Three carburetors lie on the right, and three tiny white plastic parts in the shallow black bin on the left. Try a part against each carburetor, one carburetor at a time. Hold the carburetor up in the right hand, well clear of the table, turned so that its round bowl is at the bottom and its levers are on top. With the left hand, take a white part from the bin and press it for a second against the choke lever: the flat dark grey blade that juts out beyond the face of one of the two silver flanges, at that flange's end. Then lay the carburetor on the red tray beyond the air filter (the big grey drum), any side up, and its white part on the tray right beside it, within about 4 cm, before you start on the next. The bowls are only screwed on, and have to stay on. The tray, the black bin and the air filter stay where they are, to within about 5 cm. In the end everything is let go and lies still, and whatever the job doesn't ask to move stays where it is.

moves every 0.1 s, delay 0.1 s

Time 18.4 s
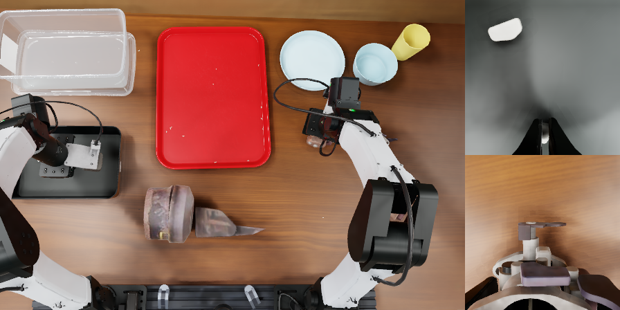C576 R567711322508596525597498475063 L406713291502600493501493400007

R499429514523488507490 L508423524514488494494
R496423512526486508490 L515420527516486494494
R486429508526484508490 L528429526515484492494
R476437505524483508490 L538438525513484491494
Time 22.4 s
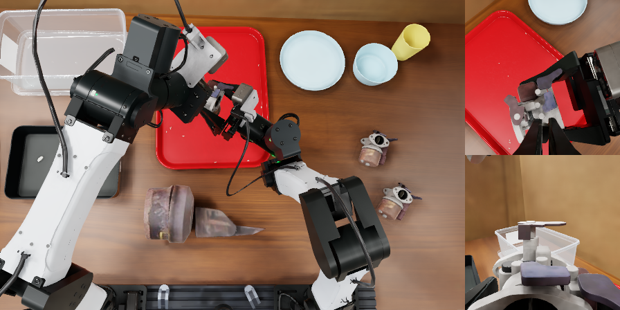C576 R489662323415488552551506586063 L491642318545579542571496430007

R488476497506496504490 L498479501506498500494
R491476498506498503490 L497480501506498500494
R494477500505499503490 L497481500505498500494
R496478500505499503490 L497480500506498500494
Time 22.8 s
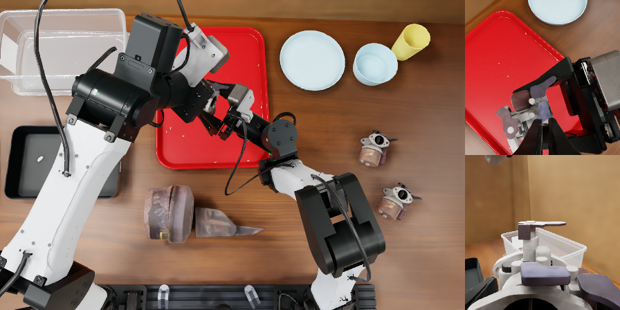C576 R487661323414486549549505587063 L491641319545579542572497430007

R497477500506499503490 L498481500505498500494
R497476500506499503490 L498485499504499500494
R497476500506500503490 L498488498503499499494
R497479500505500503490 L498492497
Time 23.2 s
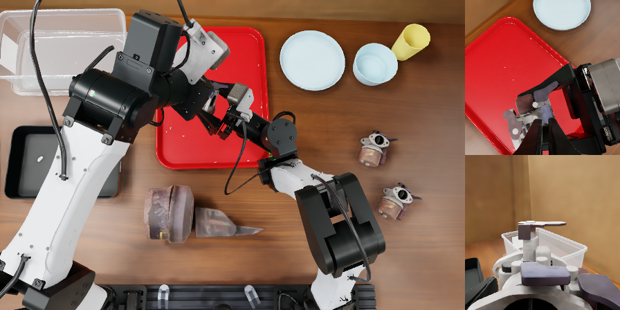C576 R487661323414486548548504587063 L491639319544578545573499431007

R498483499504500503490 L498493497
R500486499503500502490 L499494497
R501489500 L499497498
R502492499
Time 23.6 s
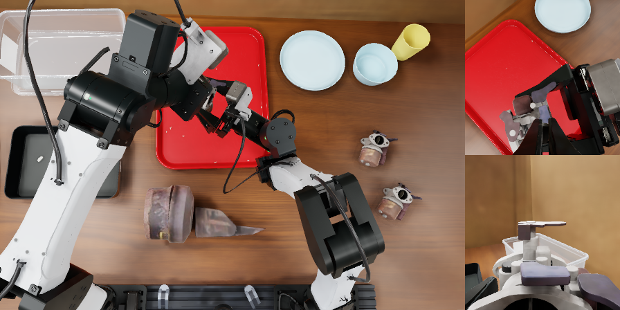C576 R486658323413484547547503588063 L491636319544576547573500432007

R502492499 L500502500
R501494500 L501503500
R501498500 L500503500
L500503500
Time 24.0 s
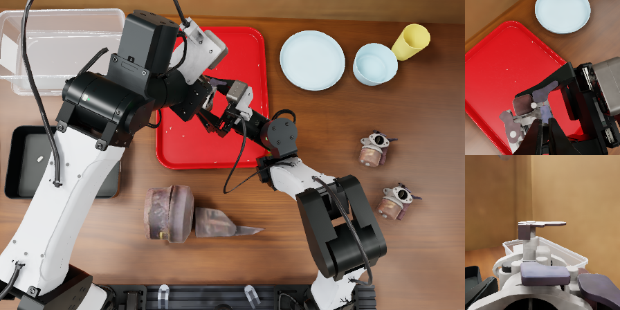C576 R486656323413482547547502588063 L491636319544576547573500432007

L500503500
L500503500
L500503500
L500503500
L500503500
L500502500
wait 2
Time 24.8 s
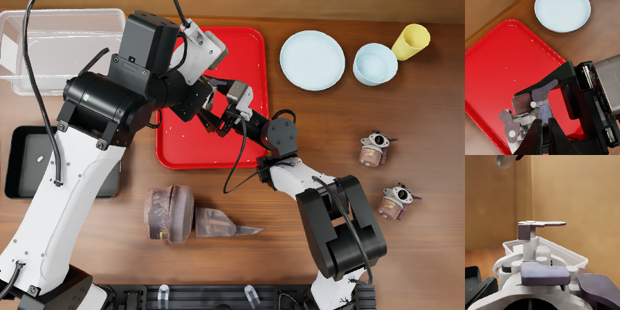C576 R486656323413482547547502588063 L491637319544577547573500432007

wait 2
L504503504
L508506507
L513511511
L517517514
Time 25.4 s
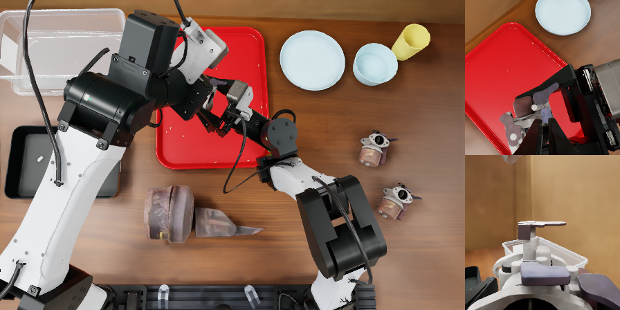C576 R486656323414482547548502588063 L491636319545575548573500432007

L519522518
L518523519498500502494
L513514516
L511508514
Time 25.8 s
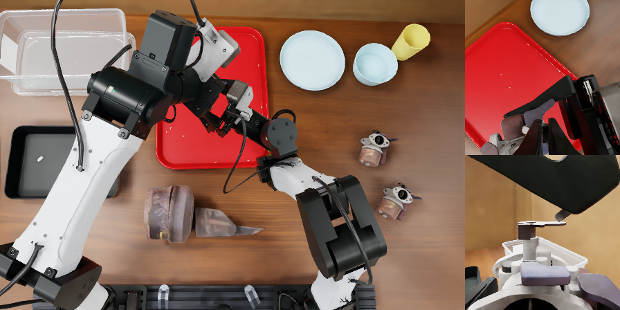C576 R486656323414482547548502588063 L496641322545577546572499431007

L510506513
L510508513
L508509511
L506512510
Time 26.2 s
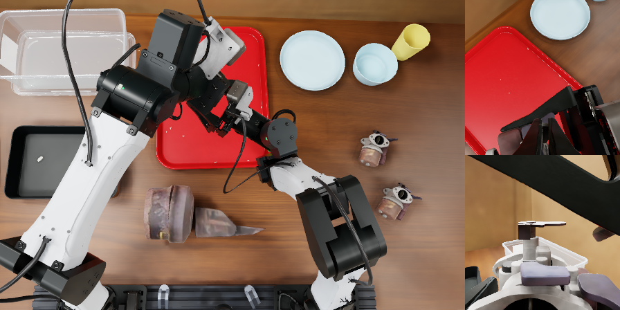C576 R486656323414482547548502588063 L498643324545576547572499431007

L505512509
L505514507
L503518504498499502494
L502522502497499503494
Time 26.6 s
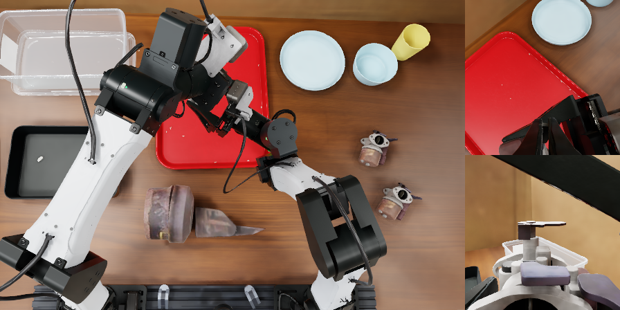C576 R486656323414482547548502588063 L499643326546575548572500431007

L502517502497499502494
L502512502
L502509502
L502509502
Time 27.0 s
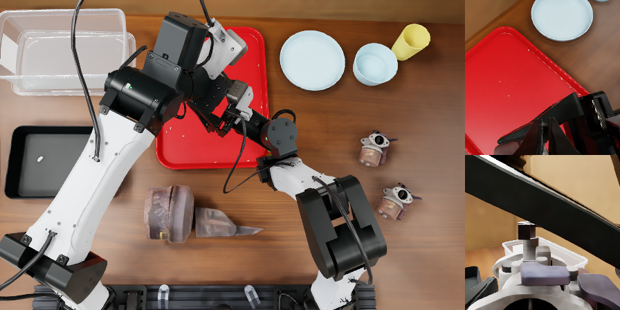C576 R486656323414482547548502588063 L499646326545576547573500431007

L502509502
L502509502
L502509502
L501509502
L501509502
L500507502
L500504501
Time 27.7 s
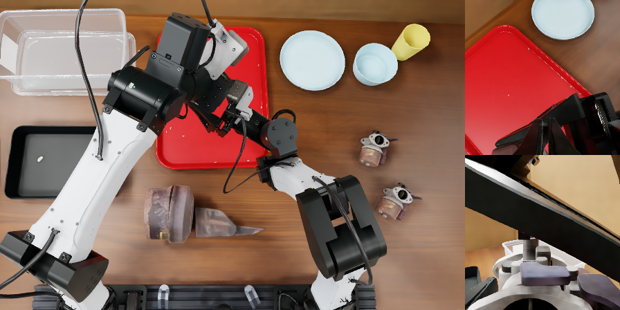C576 R486656323414482547548502588062 L500647326544576547573500432007

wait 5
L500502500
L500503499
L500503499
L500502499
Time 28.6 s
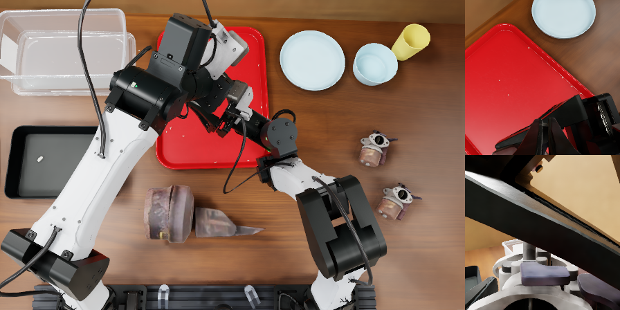C576 R486656323414483547548502588062 L500648327544577547573500432007

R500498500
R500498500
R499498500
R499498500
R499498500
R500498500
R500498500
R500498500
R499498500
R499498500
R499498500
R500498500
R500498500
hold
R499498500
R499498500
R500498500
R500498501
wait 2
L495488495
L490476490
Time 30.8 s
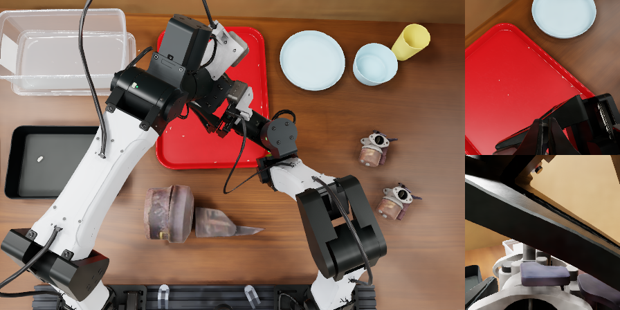C576 R486656323414483547547503588062 L500649327544577547573500432006

R500498501 L481466486
R501498503 L474458485504501498494
R502500503 L476454490507501497494
R501508502495505497490 L467458490507502498494
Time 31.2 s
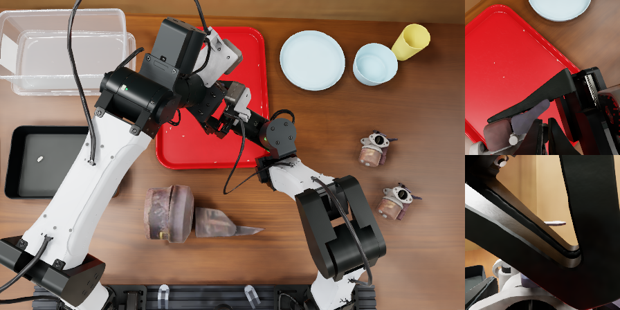C576 R485655321412482545545501589062 L495647320542581541573497431006

R500516499491506493490 L461464490508503498494
R499518496491505492490 L464469491508504498494
R498521491490505490490 L463474487506506499494
R495529487487505487490 L464480485505507500494
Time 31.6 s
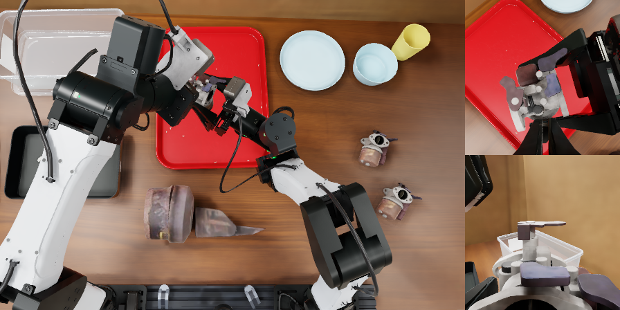C576 R486656324415490552552505586062 L483641316541581541573498431006

R496530486488504488490 L467483487505507500494
R497528487489505488490 L466483487505508500494
R497530487487505486490 L465482485505508500494
R497528487488505488490 L468482487506508499494
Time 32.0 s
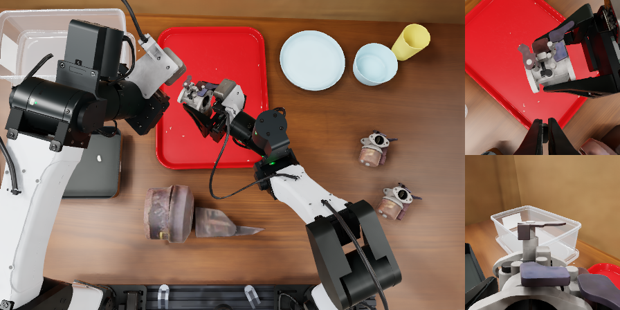C576 R484663322418509557558510581062 L472641311541583537570497429006

R497527487489505487490 L468483487507508499494
R497530487486506485490 L466485485506509500494
R497524489490504489490 L475486489506508500494
R496517493492504489490 L479492492507509500494
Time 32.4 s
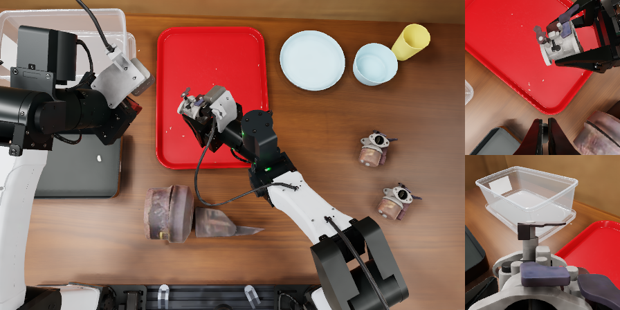C576 R484672319425531559565513575062 L460641306542585533567496426006

R496517494489505488490 L481500490506509500494
R495521492486506486490 L481509489504509501494
R493520493486506486490 L486512491505509502494
R494520494486507485490 L493512495505510502494
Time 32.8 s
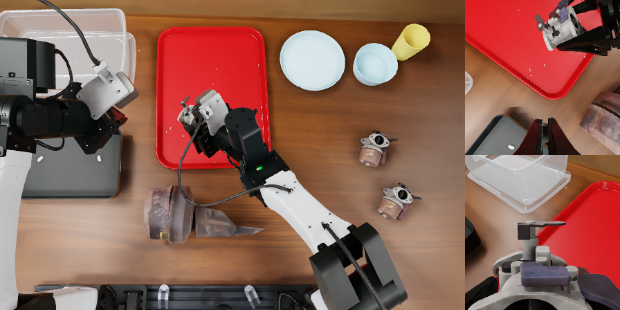C576 R483680316436551557572513569062 L454647302542586529562495422006

R495523496486508485490 L495510499506509502494
R496530497484509485490 L495508501506508501494
R497540497481509484490 L495507501506508501494
R499548495479510484490 L495504502506507502494
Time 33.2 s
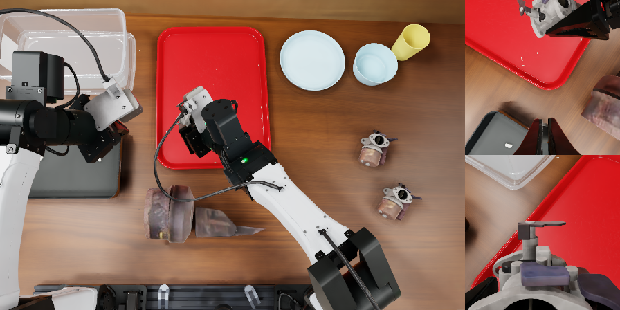C576 R482682316451569554578508562062 L453655299542588522556494417006

R499548495479510484490 L496503503506507502494
R499545495480510484490 L495502504506507502494
R499543496480510484490 L495502504505507503494
R499535496486508489490 L495498506506506502494
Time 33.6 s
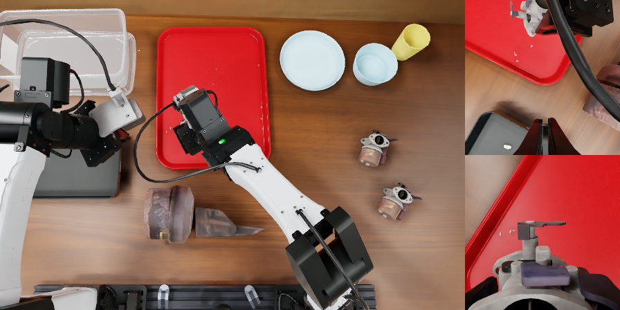C576 R483692315470586542585504553062 L452660297542589518550494414006

R499535495488507491490 L495499507505505502494
R501535492488506491490 L495500507504505502494
R500537491487505491490 L495501507503504502494
R500534490489504493490 L495501507503503502494
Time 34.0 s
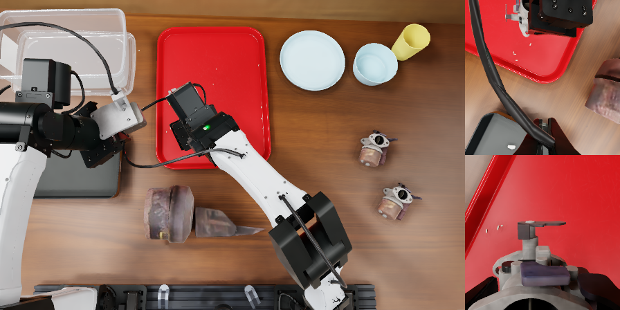C576 R483696316481592536588500547062 L452661297541589518546496411006

R500533490492503496490 L495502507502502501494
R501531490493502497490 L496503506
R501532489493501497490 L496503507
R502535487492501496490 L496502507503501501494
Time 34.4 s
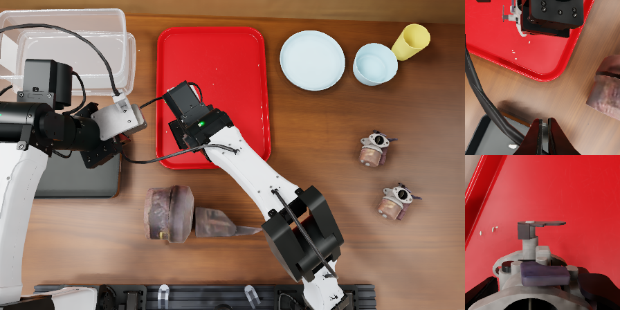C576 R482698317483592534589499545062 L452662296541590516545496411006

R503537487492501496490 L496500509504501501495
R503539486492501496490 L496499509504501500495
R504537485492501496490 L496497509504501500494
R505536483491501496490 L496497509504501500495
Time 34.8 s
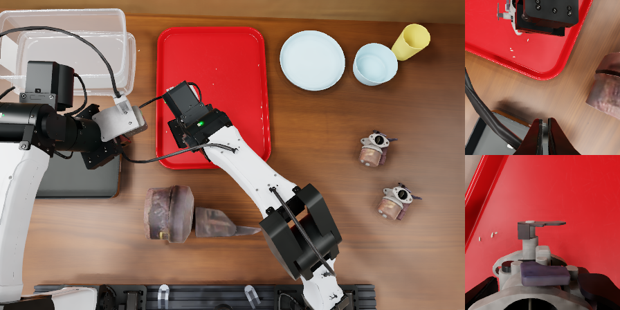C576 R481699318483592536589499545062 L452663296540590516544496410006

R506536482491500495490 L496496509504500500495
R506536481490500495490 L496497508503500500494
R507536481490500495490 L497497506
R507536481490500495490 L499497505
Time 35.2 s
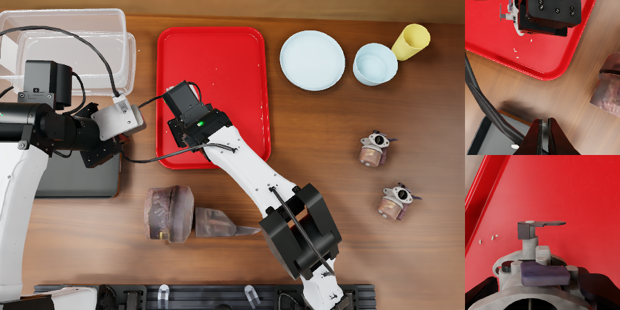C576 R481699318483592536589500545062 L451663297540590517544498410006

R506532483491500496490 L500495504
R503520488494500498490 L500495504
R500507493497500500490 L500495503
R498499497 L500496502
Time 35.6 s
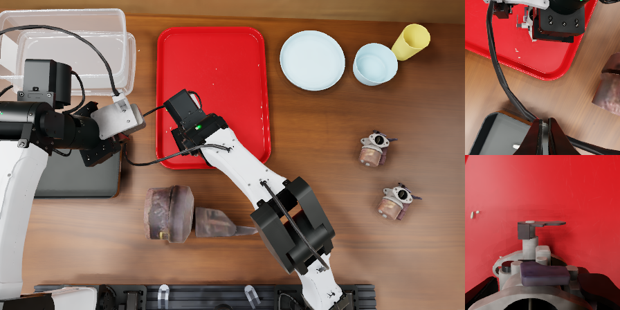C576 R483708314487595529590498544062 L451663298540590518544498410006

R499498499 L500498501
R499498500
hold
R500498500
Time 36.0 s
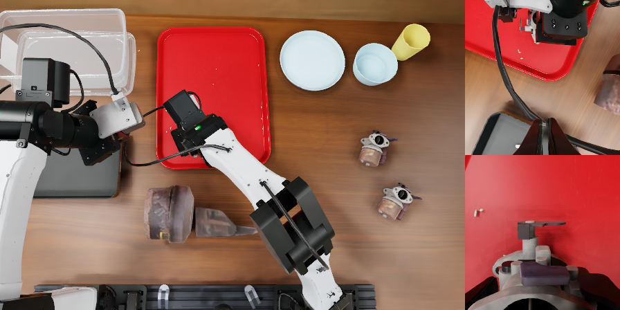C576 R483708314487595528590499544062 L451662298540590519544499410006

R500498500
R500498501
hold
R500498501
R500498501
R500498501
R500498501
R500498501
R500498501
R500498500
hold
R500499500
R500501500
R500501500500500500531 L499508499
R500501500500500500531 L498515498
R500501501500500500524 L497528493
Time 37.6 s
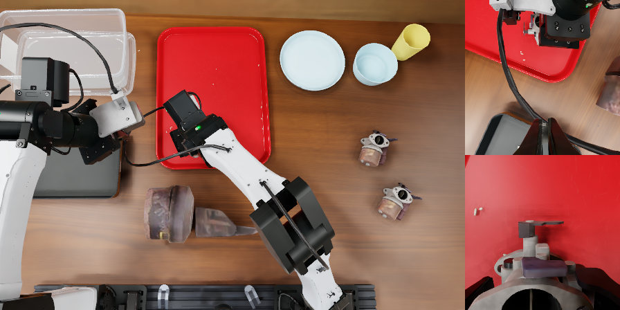C576 R483709313487595528590500545080 L451662300540589521544501410006

L497539486496500500494
R501489499 L497541484496500500494
R501478498 L497538483
R501463497 L497533484
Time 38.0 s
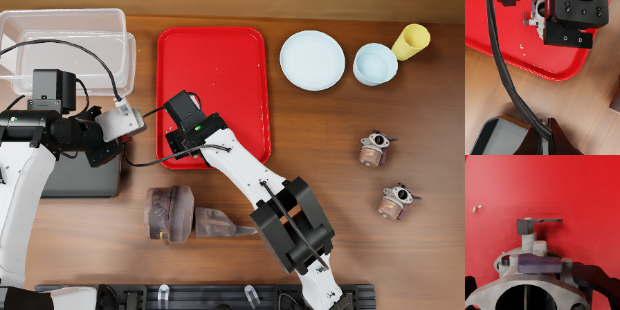C576 R484709312488596526590499545092 L449674300540589520545500411006

R498449501504500502500 L498529484
R496446503505500504500 L499523485
R500448502505500503500 L501523486
R505452500503500502500 L503524488
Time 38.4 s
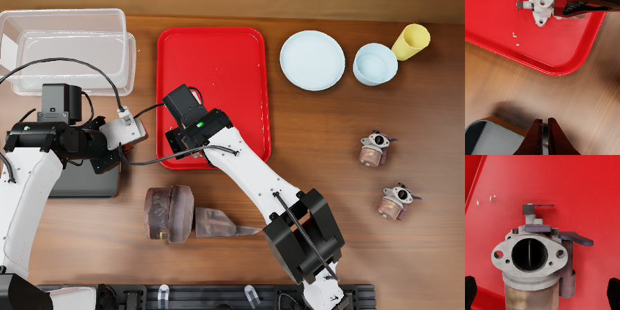C576 R485696311488596526589499545092 L448683298540589520545500411006

R508455499 L504525488
R519462502503503502500 L510525490
R530470504503506502500 L516526493497501500494
R534480504502506501500 L517525493496500500494
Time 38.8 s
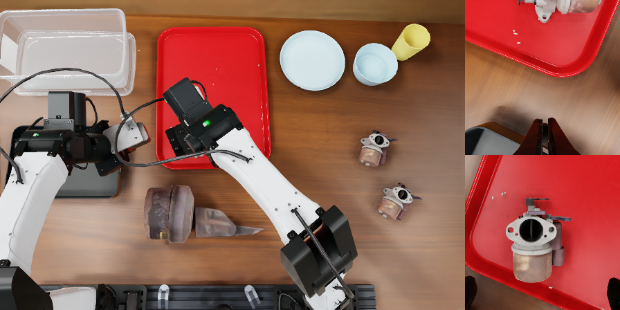C576 R488684309487595528590500544092 L449688299540589524545504411006

R542492502500508499500 L524527493493500500495
R544501499498509498500 L528526496493499500495
R533504499498506498500 L521521494493499501495
R528502500499507499500 L521520496493498501495
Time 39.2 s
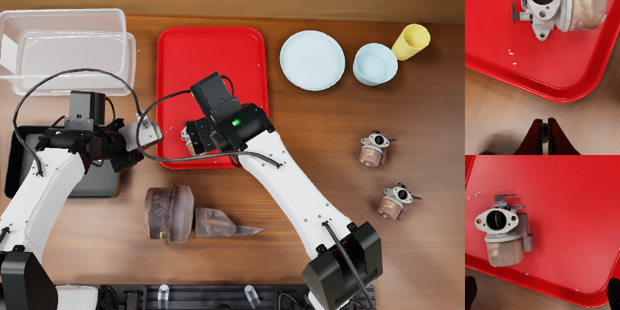C576 R500679310489595530593500536092 L456693302542588523543503410006

R527501500499508499500 L523519502495497502495
R530500500500511499500 L528521505496498502494
R533499502500513500500 L527519507496498502494
R534499502500513499500 L522517508498497502495
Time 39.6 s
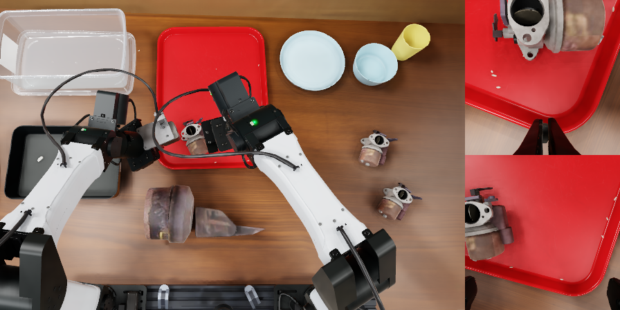C576 R507679309491595530596500529092 L464699303542588519542500409006

R534500503500513499500 L519518508498497502494
R525502502500510499500 L512514502498497503495
R524502501500509498500 L509514501498497503495
R523502501500509498500 L507513501499498503495
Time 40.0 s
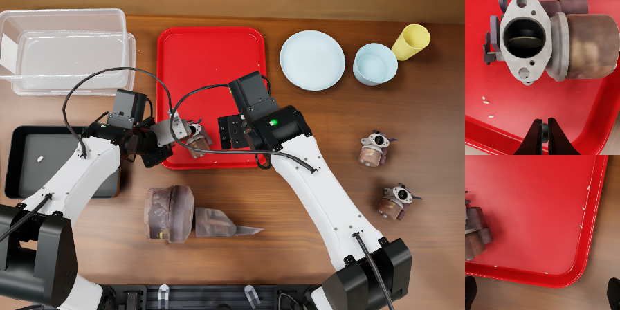C576 R515678310493595531598501519092 L469703306542589519543499410006

R523501501500509498500 L507514500498498502494
R522501501500509498500 L506514498498499502495
R520502500500509498500 L505513498498499502495
R519503500500509498500 L505512497498499503495
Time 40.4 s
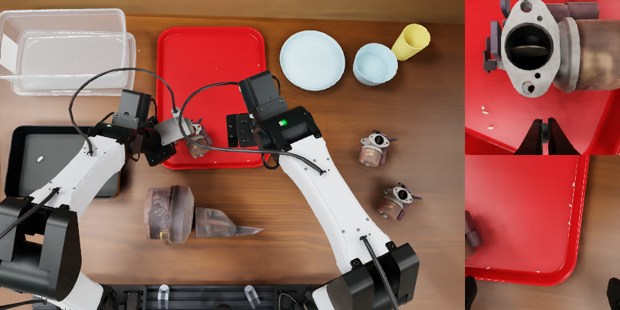C576 R520677310495595531599501512092 L471706307542588520544500410006

R518503500500508498500 L505512496498499503494
R517503500500509498500 L505511496498499502494
R517502501500510498500 L504512496498499502494
R516502501500510498500 L503512495498499502495
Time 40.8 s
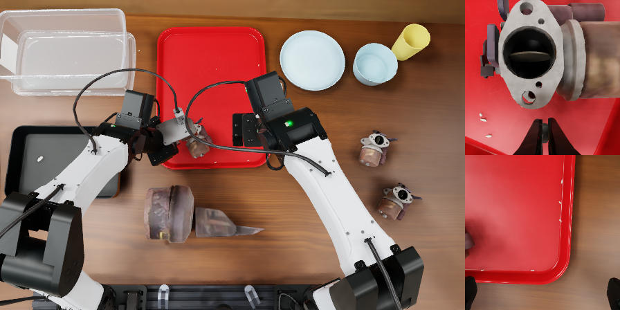C576 R523677310497595532600501506092 L471707308542588520544500410006

R514502500500508498500 L503511494498499502494
R512503500499506498500 L503509493497499503494
R511503499499504497500 L502510491497500503495
R510503499499503497500 L502509491497500503494
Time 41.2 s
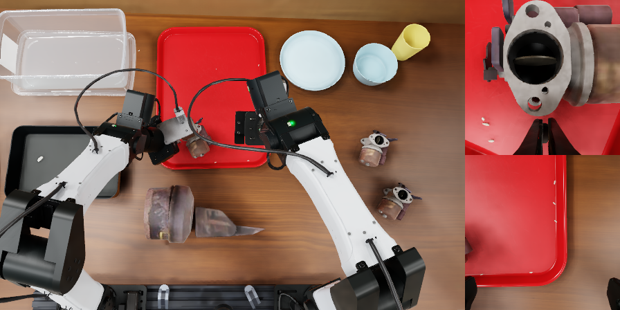C576 R524677310498595532600501501092 L472708309542588521544501410006

R510503499499503497500 L502509492497500503495
R509503499499503498500 L501508492497499502494
R508503500499502498500 L499507493497499502495
R505503499 L498505494
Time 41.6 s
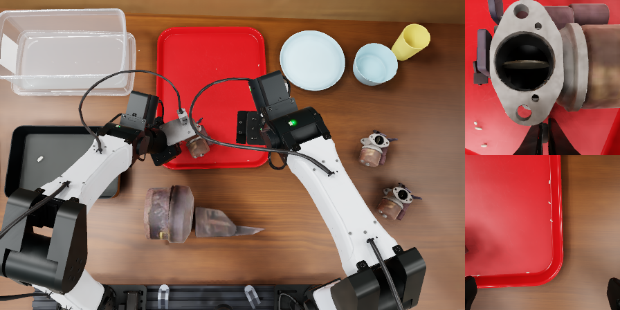C576 R525677310500595532600500499092 L473709308541589521544500410006

R503502499 L499505494
R501502499 L499504495
L500502496
L500501498
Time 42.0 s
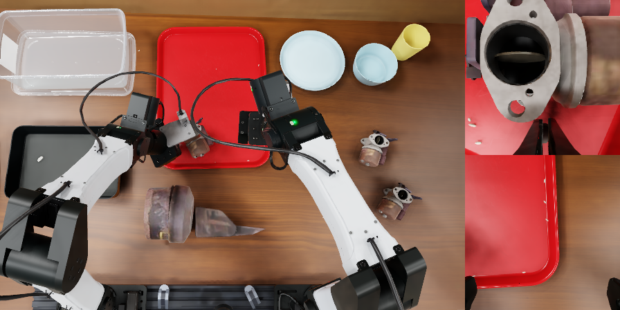C576 R526677310501595532600499498092 L472710307540590520545500411006

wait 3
L500503500
L500507500
L500506500500500499516
L501503502501500499516
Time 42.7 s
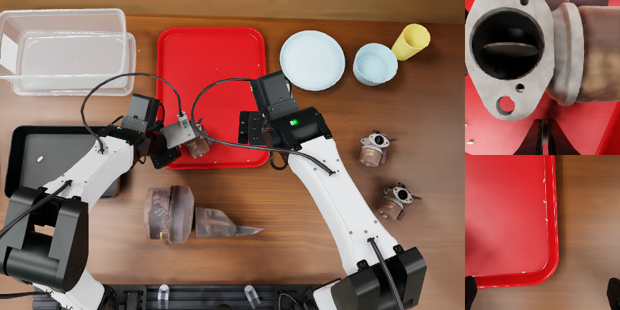C576 R526677310501595532600499498092 L472711306539590518545498411008

L501499504502500499512
L501498504
L501498504
L501498504
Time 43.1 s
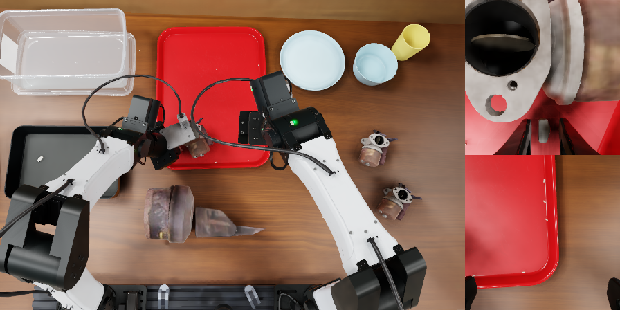C576 R526677310501595532600499498092 L472712306539590518545498411021

R512502499500502500500 L499486502
R525503497500504500500 L497474500
R532501497501504500500 L494459500
R530495499503503501500 L493444506505500498500
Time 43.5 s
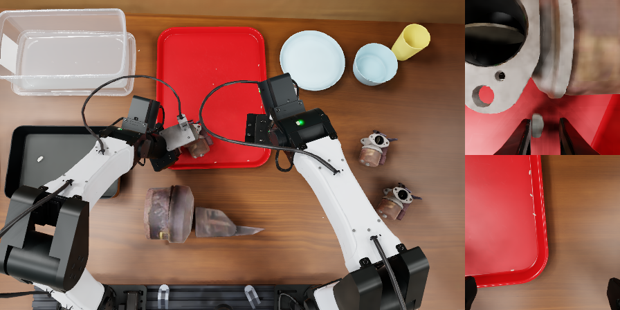C576 R532680308504596528600498494092 L471712303538591514545495411021

R524494500504501502500 L495436516509501497500
R523496499503501502500 L483440519509498499500
R524497498502501502500 L472448515507497501500
R523497499 L465455511505496503500
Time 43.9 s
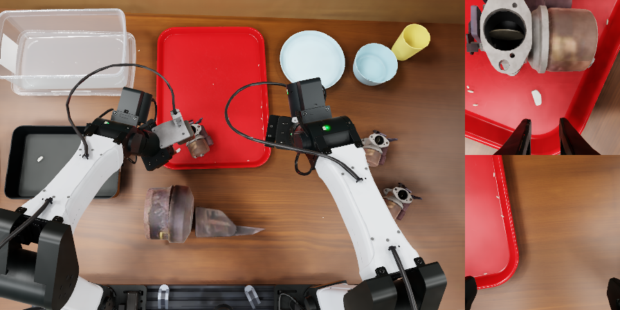C576 R543680307506595529599497488092 L468700301537592512546493412021

R523497499502500502500 L460464513506496504500
R522497499503500502500 L456472514506495505500
R522498499503500502500 L452478512505495506500
R513496501502499502500 L466480511506498505500
